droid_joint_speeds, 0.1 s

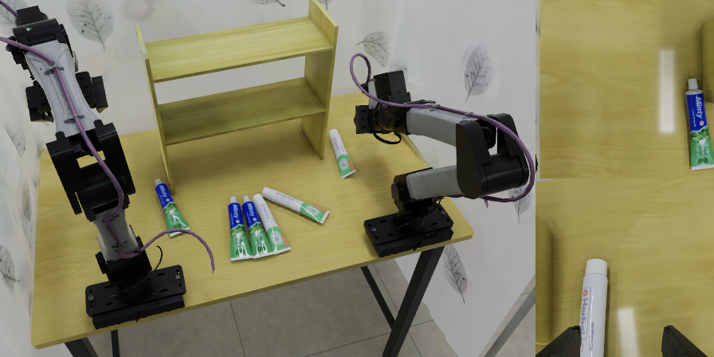R joints 2 49 21 -12 3 10, 277 -311 135, 76 -3 -65, -12 -99 -10, 39. L joints 13 75 90 -80 6 10, 273 354 312, 43 -1 -90, 1 -100 2, 90. Camera -598 202 939, 67 -19 -72, -28 -96 0

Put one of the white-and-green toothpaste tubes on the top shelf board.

[0.10, 0.63, -0.19, 0.80, -0.04, -0.23, 0.35, 0.00, 0.00, 0.00, 0.00, 0.00, 0.00, 0.00]
